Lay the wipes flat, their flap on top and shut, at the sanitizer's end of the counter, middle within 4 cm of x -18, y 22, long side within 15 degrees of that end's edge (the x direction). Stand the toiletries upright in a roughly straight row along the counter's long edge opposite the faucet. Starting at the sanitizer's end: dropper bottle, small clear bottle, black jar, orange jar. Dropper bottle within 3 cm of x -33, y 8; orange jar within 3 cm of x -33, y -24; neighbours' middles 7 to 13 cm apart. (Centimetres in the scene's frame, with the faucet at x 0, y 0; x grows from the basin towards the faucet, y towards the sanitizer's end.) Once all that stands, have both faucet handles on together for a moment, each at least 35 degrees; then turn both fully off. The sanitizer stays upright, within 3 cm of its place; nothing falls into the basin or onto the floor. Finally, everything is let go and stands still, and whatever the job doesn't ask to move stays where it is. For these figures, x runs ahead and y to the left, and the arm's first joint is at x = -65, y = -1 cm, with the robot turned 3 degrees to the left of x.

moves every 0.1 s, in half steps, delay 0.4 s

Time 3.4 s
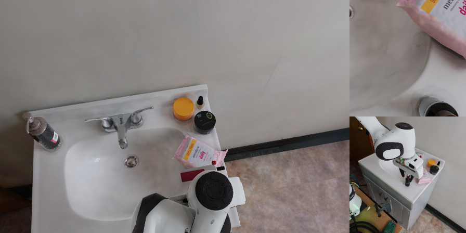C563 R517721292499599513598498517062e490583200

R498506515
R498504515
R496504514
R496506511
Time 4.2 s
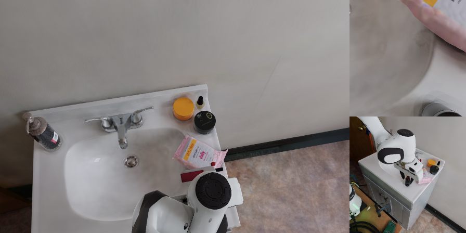C563 R517726293498599513599500517062e491584209

R500498497500500500467
R499498496500500500467
R499498496500500500467
R499482496
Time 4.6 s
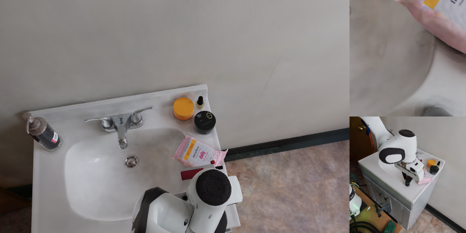C563 R517727294498599512599500517034e491584210

R499466496
R499452496
R500440497
R502448496
R500462494
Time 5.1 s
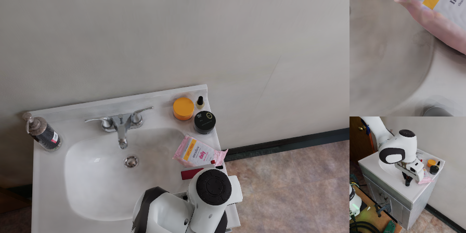C563 R517727294498599512599500517034e491584209

R499476493
R501484492
R501488492
R501490492
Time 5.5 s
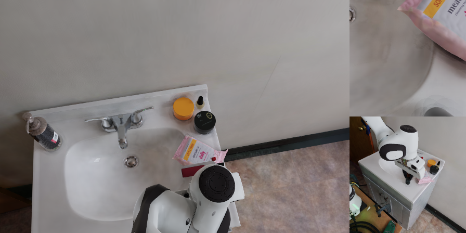C563 R517722295496599512598501518034e491583205

R499490493
R500492494
R499494496
R499498496
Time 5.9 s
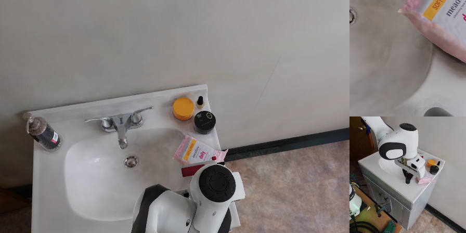C563 R517721294497599512598501518034e490583203

hold
hold
hold
hold
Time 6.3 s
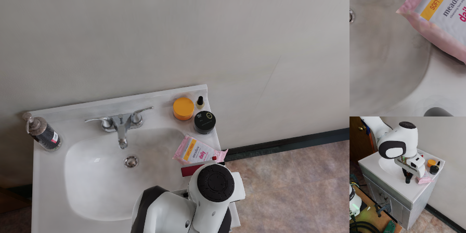C563 R517719294498599512599500517034e490583202

hold
R526500490
R551498479
R594494458
R627490442
R626502443
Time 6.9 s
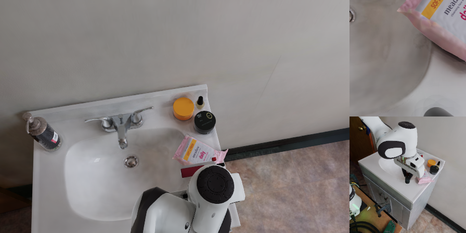C563 R517719293498599512599500516034e490583201

R611516451
R570530474
R540542491498494501490
R522548507
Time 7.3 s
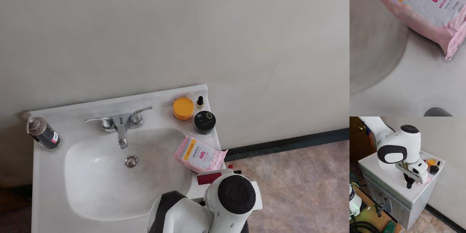C563 R532719286498599512599500514034e491584199

R515550514
R514540517
R516528515
R517516514
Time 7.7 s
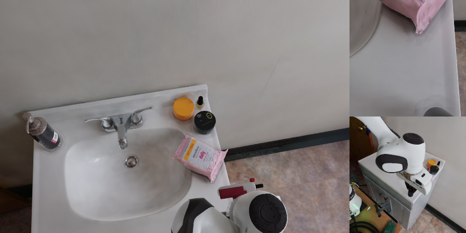C563 R539722281497599512599501515034e493584200

R517510514
R517508514
R515508511
R509506508
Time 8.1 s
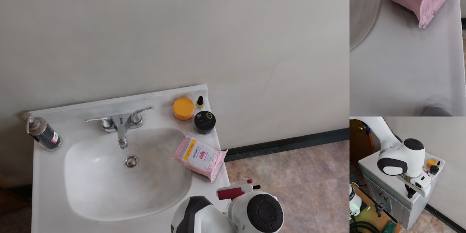C563 R538727281497599511599502516034e495584205

R505504503
R501502502499500498528
R497502497500500500528
R496502495500500500523
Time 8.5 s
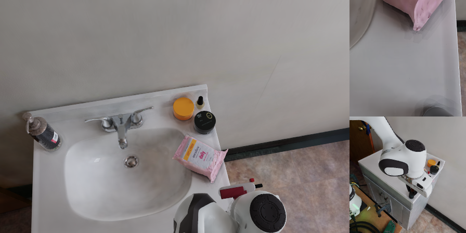C563 R540727282497599512599501516034e495584207

R497500497500500500505
R497500497
R497500497
R497500497
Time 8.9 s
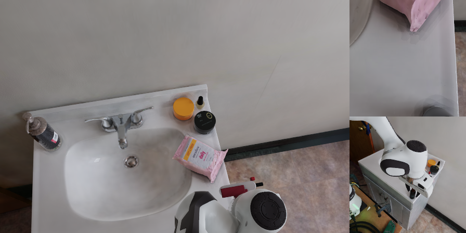C563 R541727283498599512599500517061e496584209

R497500497
R497500497
R497500497
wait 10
R499476498
R499456496
R487434519499486498500
R476418542496472498500
R460428588492450497500
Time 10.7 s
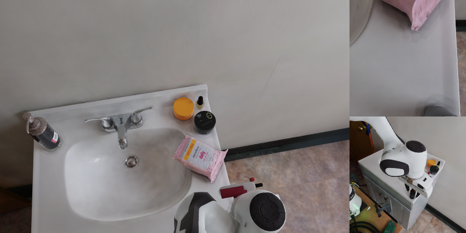C563 R541727283498599512599500517061e495584207

R452446624489434496500
R446466648485422495500
R445484659483416493500
R449496664481416493524
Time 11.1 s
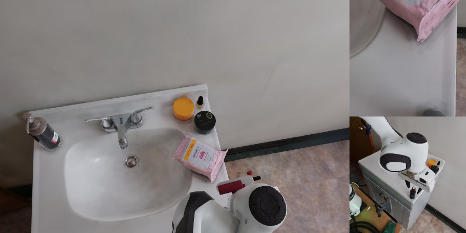C563 R539720286498599513596498526061e494584203

R452504667481416493524
R462508645482428495512
R468510624483442496500
R483514581486464499500
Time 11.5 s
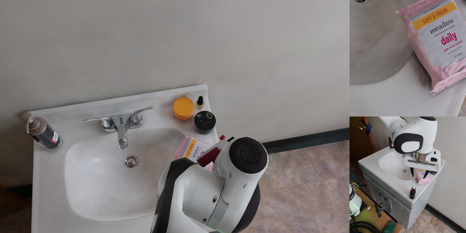C563 R530710306498600510579495561067e493584208

R491514548489480499500
R497514524491490502500
R495510512493496504500
R492508509493498504500
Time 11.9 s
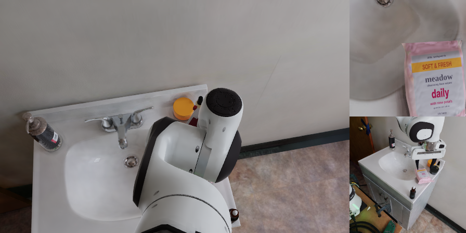C563 R523709326501600504551496586085e492586225

R492508509493498504500
R494508511
R495508510
R497506505
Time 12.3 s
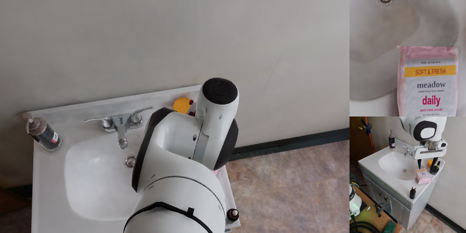C563 R524710328501600502548497588085e491588229

R497504503
hold
hold
R500496497
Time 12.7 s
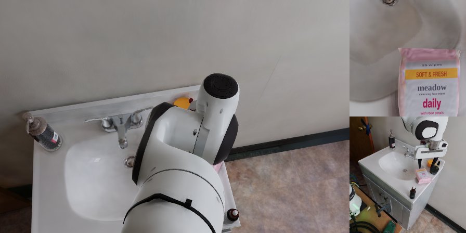C563 R523711329500600499547501588085e491588231

R500496497
R500496497
R500496497
R500496497
R500496497
R500496497
R487518506
R474540512
R459566523
R451590532
R463596530
R477594523
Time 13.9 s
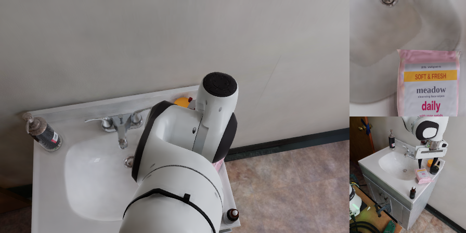C563 R522711330500600499547501588085e491589233

R492576515
R499560511503504497500
R501548510505504496500
R502544509
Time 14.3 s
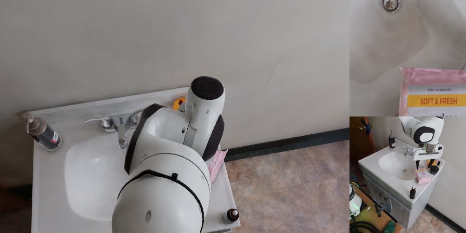C563 R516720332498600498545502589085e490591238

R501534507
R500526506
R498520504
R498520504
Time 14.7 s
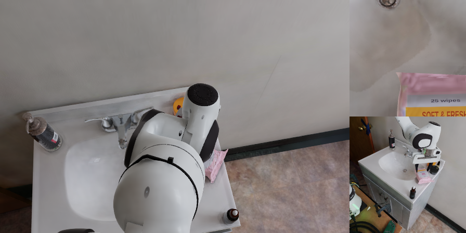C563 R515728333499600498546502589085e489594244

R500520503
R500518503
R500518503502502499494
R500518503500502500494
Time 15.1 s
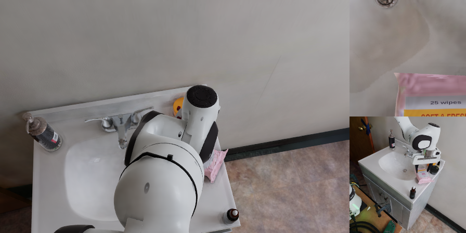C563 R515729333500600499546501589085e489595245

R500516500500502500488
R500516500500502500488
R502516499500500500488
R502516499500500500488
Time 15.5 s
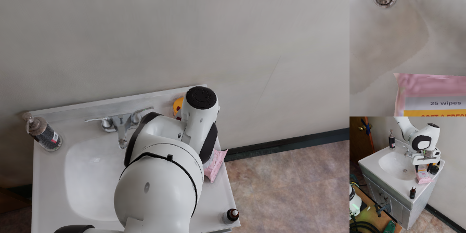C563 R515730334500600500546500589082e489595245

R502514499499500498494
R502514499499500498494
R502504499502500506494
R500496497506500513504
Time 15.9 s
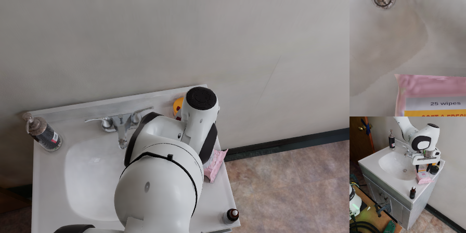C563 R515730334500600500547500588074e489595245

R499486496510500521500
R499478493510498523500
R498480491509496516500
R496480490505494509500
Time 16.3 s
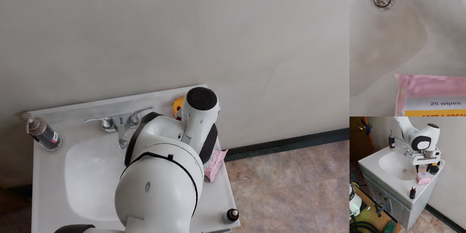C563 R515730334497600501548500588074e490595245

R494484490502494506500
R494484490501494504500
R494484490
R494484490
